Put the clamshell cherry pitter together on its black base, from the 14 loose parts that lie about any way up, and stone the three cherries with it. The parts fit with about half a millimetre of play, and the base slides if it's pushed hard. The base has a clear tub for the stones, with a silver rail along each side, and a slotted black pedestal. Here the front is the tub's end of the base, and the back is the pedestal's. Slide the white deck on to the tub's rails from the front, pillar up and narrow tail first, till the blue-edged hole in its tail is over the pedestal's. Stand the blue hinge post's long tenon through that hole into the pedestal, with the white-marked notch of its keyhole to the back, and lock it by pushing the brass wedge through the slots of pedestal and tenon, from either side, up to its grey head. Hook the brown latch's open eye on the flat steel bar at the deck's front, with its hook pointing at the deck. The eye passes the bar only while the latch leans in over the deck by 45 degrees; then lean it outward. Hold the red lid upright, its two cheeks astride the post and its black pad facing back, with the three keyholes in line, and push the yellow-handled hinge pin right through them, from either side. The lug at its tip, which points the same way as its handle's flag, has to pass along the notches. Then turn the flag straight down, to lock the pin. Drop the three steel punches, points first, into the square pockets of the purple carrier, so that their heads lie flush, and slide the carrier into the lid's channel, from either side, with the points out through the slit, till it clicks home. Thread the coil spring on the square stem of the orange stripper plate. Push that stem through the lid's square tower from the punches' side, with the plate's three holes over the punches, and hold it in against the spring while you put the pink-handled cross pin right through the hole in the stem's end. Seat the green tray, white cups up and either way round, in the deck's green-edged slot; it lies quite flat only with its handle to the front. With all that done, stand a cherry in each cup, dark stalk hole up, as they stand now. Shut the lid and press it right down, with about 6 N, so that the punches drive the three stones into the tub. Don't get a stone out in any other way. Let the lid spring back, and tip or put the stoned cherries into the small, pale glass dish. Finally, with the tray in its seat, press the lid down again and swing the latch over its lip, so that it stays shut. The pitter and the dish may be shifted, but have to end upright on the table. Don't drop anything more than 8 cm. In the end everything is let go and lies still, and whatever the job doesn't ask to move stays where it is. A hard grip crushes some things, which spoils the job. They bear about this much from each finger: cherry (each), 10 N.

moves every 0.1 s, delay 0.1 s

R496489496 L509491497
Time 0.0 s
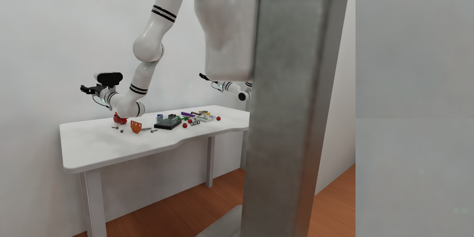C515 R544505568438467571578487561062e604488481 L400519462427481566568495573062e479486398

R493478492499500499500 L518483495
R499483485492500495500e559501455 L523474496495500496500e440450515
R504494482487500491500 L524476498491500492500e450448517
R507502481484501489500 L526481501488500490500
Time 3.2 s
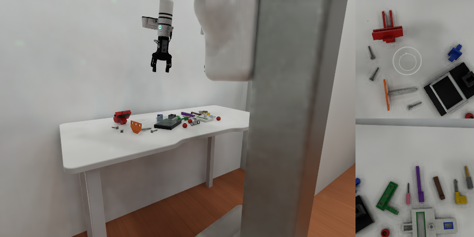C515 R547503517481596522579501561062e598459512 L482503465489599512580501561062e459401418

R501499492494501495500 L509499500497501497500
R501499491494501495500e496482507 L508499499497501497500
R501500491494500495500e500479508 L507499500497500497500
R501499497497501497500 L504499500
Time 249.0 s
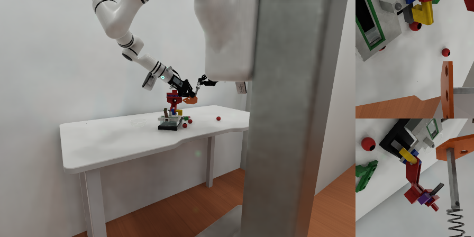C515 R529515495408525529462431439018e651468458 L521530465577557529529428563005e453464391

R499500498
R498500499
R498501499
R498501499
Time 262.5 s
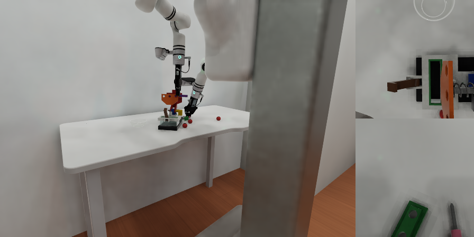C515 R517570526476591533580500560011e589482491 L501532473498600491519509598005e474431441

hold
hold
R500491500 L500500503
R500482500 L501500505
R509477506500499501490 L502501506
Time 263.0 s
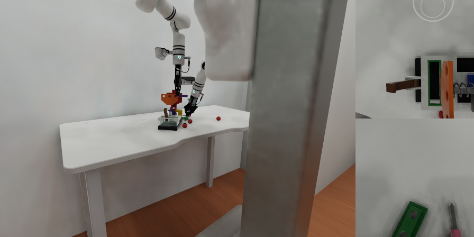C515 R517568526476591533580500560011e590481492 L501532474498600491519509598005e474431441

R518477513499498501490 L502501505
R527479516497494501490 L501500502
R527477514495490502490
R521484511496493502490
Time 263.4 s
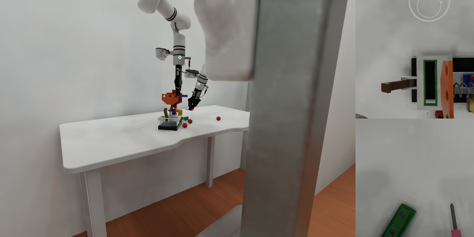C515 R523558529471592527574504567011e599478498 L502532476498600491519509598005e475432442

R517482507496492503490
R516475499494487504490
R514472498494486505490
R510474492493486506490
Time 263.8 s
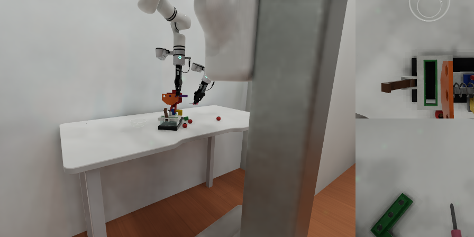C515 R529549530463592514561512578011e611470503 L502532476498600491519509598005e475432442

R501478486493487507490
R496481482494487507490
R489488476494486507490e503493504
R484493475495486507490e497498503
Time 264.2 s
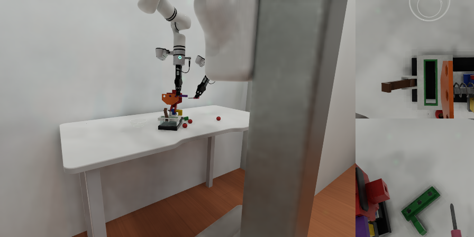C515 R527540521452587494537526589011e617465506 L502532475498600491519509598005e475432442

R480499477496489507490
R480503481496492506490
R483504484497494504490
R489502490498496503490
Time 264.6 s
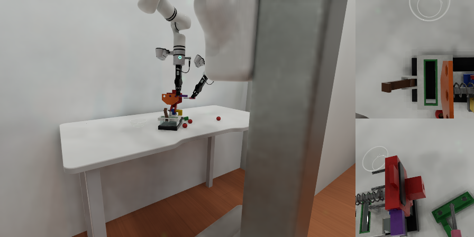C515 R520540513446583483522533592011e614466506 L502532475498600491519509598005e475432442

R491503492498498502490
R492504493499499501490
R491503493
R493504495
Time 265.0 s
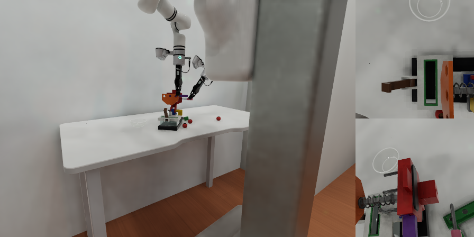C515 R517541510445581481518534592011e612468505 L502532475498600491519509598005e475432442

R494504496499499501490
R494503496
R493502497
R493502498
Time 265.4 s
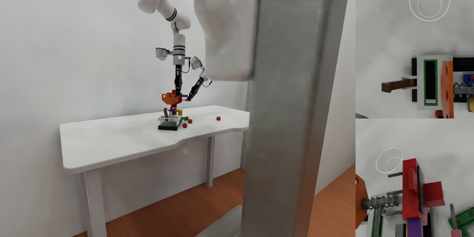C515 R515542509445581480517535592011e610469505 L502532475498600491519509598005e475432442

R497502499
hold
hold
hold
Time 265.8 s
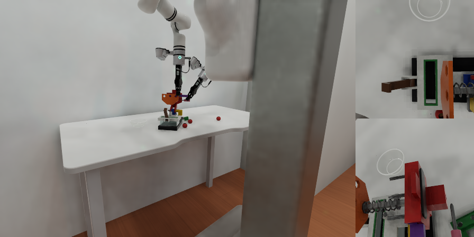C515 R514542509445581480517535592011e609469505 L502532475498600491519509598005e476432442

L501501504
L501501508
L502501505
L503501504
L502501505
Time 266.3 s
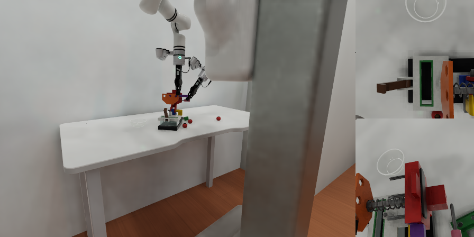C515 R514542509445581480517535592011e609469505 L502532478498600491519509598004e477432443

L502501505
L502501505
L503501507
L503501505
